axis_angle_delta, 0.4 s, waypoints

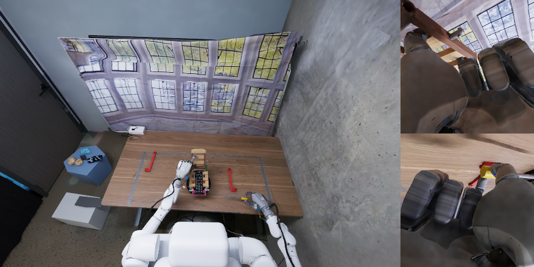R 360 -325 67, 28 46 -84, -95 24 -18, 13, tips -49 -157 229, -47 -177 229, -23 -147 130, -4 -151 127, 16 -156 123. L 563 48 235, 87 -22 -45, 47 4 88, 63, tips -75 131 225, -77 209 224, -30 149 127, -9 149 125, 11 154 120. Camera -87 5 1293, 65 0 -76, 2 -100 1

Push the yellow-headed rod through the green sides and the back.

right position: 5.8 3.2 1.9; rotation: 0.51 -0.43 0.75 3.4; gripper: 0.0; thumb: 0.0 0.0 0.0; index: 0.0 0.0 0.0; ring: 0.0 0.0 0.0
left position: 0.0 0.0 -0.1; rotation: 0.78 0.05 -0.62 0.1; gripper: 2.0; thumb: 0.0 0.0 0.0; index: 0.0 0.0 0.0
